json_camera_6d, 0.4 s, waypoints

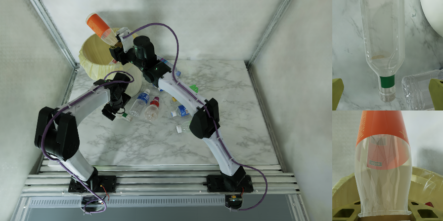R -211 -272 730, -77 -53 35, 63 -67 39, 36. L -242 -11 875, -18 27 95, 54 -78 33, 89. Camera 851, 1 -51 -86
{"right": {"position": [-0.211, -0.272, 0.730], "rotation": [-0.023, -0.524, -0.852, 0.635, -0.666, 0.392], "gripper": 0.036}, "left": {"position": [-0.242, -0.011, 0.875], "rotation": [-0.824, -0.566, 0.007, 0.537, -0.778, 0.326], "gripper": 0.089}}

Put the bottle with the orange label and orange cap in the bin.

{"right": {"position": [-0.206, -0.282, 0.733], "rotation": [-0.004, -0.510, -0.860, 0.680, -0.632, 0.371], "gripper": 0.000}, "left": {"position": [-0.242, -0.011, 0.874], "rotation": [-0.824, -0.566, 0.008, 0.537, -0.778, 0.325], "gripper": 0.088}}
